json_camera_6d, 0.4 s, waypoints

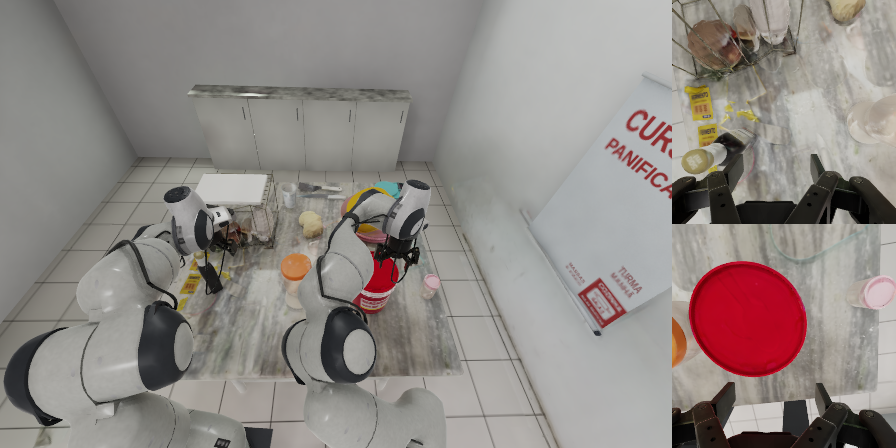R 203 158 1008, -6 77 64, 99 12 -4, 85. L -415 102 1042, 3 52 85, 98 17 -13, 75. Camera 1129, 3 -70 -72
{"right": {"position": [0.203, 0.158, 1.008], "rotation": [0.108, -0.632, 0.768, 0.992, 0.116, -0.045], "gripper": 0.085}, "left": {"position": [-0.415, 0.102, 1.042], "rotation": [0.219, -0.837, 0.502, 0.975, 0.175, -0.135], "gripper": 0.075}}

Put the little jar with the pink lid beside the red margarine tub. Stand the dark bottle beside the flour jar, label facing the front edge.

{"right": {"position": [0.306, 0.142, 1.033], "rotation": [0.534, -0.361, 0.765, 0.825, 0.423, -0.376], "gripper": 0.085}, "left": {"position": [-0.469, 0.093, 1.044], "rotation": [-0.210, -0.781, 0.588, 0.976, -0.130, 0.175], "gripper": 0.069}}
